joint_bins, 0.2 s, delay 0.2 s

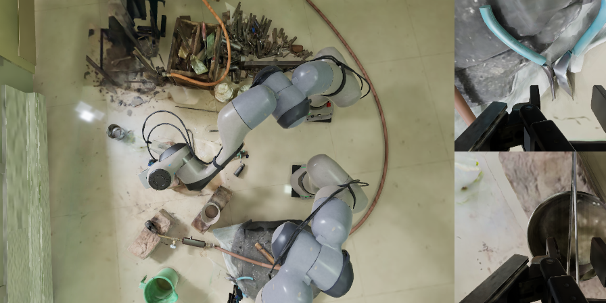R joints 29 51 7 -61 -25 116 -33, 700 176 167, 25 -18 -95, -94 21 -28, 32. L joints 46 40 17 -87 -18 110 91, 344 742 91, -5 -28 -96, 37 89 -28, 47. Camera 408 217 1141, 1 -12 -99, -100 -7 0

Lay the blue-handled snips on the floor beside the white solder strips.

120 98 128 77 135 146 167 94 128 128 128 128 128 128 128 137
